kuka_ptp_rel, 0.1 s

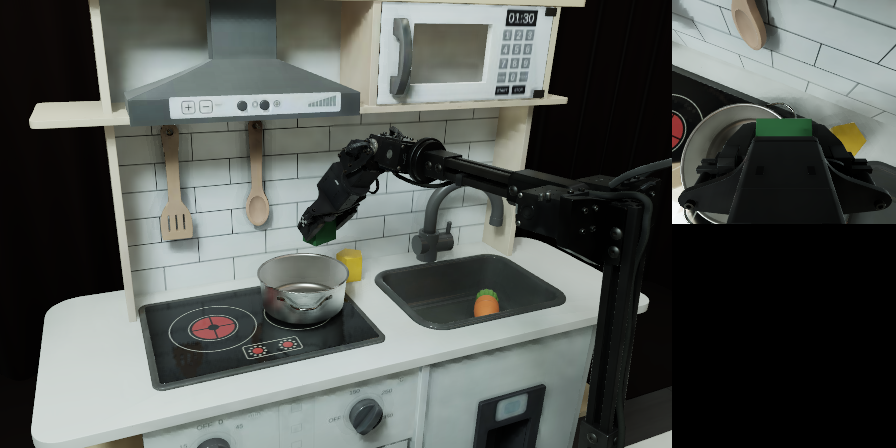R joints 6 6 -3 12 49 -19, 416 67 223, 60 21 -77, 34 -94 0, 38. Camera -228 362 497, 84 -41 -36, -43 -90 2

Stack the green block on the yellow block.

PTP_REL {A1 -1.52, A2 1.08, A3 -1.75, A4 1.39, A5 1.10, A6 -2.34}
GRIP(0.0)
